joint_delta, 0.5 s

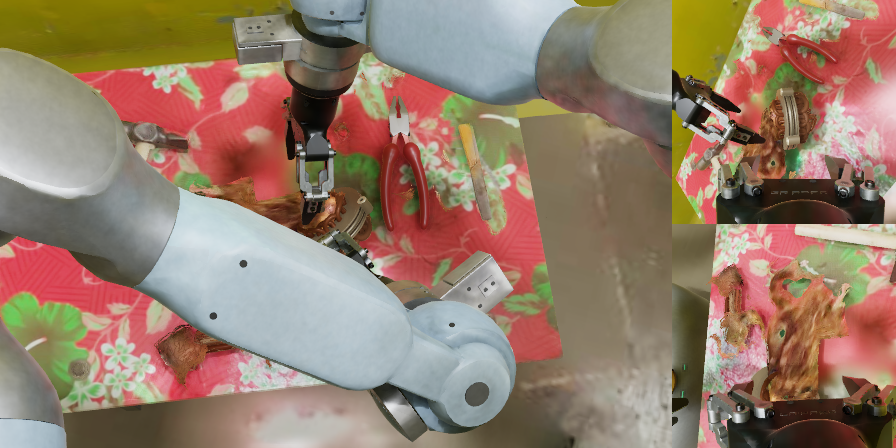R joints 19 85 -86 45 44 -27 -66, 485 23 97, -32 20 -92, 95 6 -32, 96. L joints -28 -90 97 -108 -135 26 -84, 373 -9 152, 52 20 -83, -71 -43 -55, 72. Camera 121 34 1080, 31 -5 -95, -15 -99 0

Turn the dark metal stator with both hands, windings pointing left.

R520488503518502498489501 L464497528452503469515499
